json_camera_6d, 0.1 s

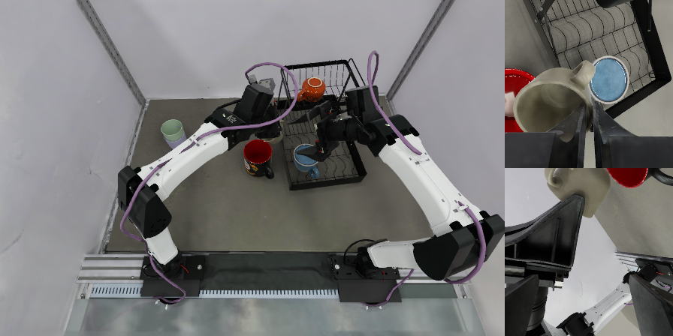R 124 -86 690, -65 -6 76, 33 87 36, 84. L 80 -120 761, 51 -26 82, 85 2 -52, 5. Camera 859, -3 -49 -87
{"right": {"position": [0.124, -0.086, 0.690], "rotation": [0.682, -0.485, 0.548, 0.333, 0.872, 0.358], "gripper": 0.084}, "left": {"position": [0.080, -0.120, 0.761], "rotation": [-0.119, -0.964, -0.236, 0.851, 0.023, -0.525], "gripper": 0.005}}

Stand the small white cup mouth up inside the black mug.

{"right": {"position": [0.157, -0.074, 0.705], "rotation": [0.699, -0.632, 0.336, 0.482, 0.762, 0.432], "gripper": 0.085}, "left": {"position": [0.059, -0.110, 0.784], "rotation": [-0.043, -0.999, -0.006, 0.906, -0.037, -0.422], "gripper": 0.000}}
